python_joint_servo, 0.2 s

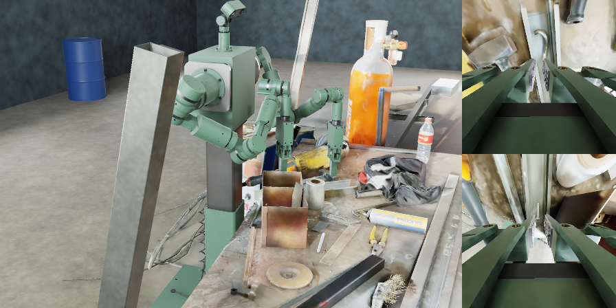R joints 143 -124 26 78 43 -122 -124, 305 0 138, -1 -1 -100, 57 -82 0, 15. L joints -119 -114 128 -85 -1 121 -70, 492 158 93, 1 -2 -100, 42 -91 2, 13. Torso joints 355. Base. Camera 722 -1843 892, -31 89 -34, 94 33 0
right.servo_j([2.498, -2.156, 0.449, 1.363, 0.758, -2.134, -2.171])
right.gripper.move(0.015)
left.servo_j([-2.075, -1.997, 2.239, -1.479, -0.020, 2.108, -1.213])
left.gripper.move(0.013)
torso.move(0.355)
base.move(0.000, 0.000, 0.000)

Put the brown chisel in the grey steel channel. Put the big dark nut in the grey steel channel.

right.servo_j([2.622, -2.167, 0.560, 1.334, 0.809, -2.200, -2.066])
right.gripper.move(0.017)
left.servo_j([-1.958, -1.968, 2.273, -1.684, 0.029, 2.174, -1.331])
left.gripper.move(0.016)
